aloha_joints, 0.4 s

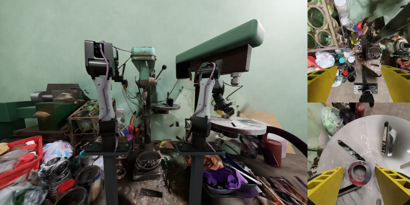R joints -45 105 77 -36 18 33, 271 -563 477, 8 -51 -86, -99 -14 0, 68. L joints 13 78 98 -83 5 11, 276 272 680, 46 2 -89, 3 -100 -1, 94. Camera -416 2 655, 99 0 -12, 0 -100 0
[0.232, 1.353, 1.703, -1.449, 0.087, 0.189, 1.00, -0.790, 1.840, 1.347, -0.627, 0.311, 0.568, 0.72]

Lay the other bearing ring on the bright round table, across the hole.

[0.232, 1.353, 1.703, -1.449, 0.087, 0.189, 1.00, -0.791, 1.844, 1.399, -0.699, 0.306, 0.569, 0.72]
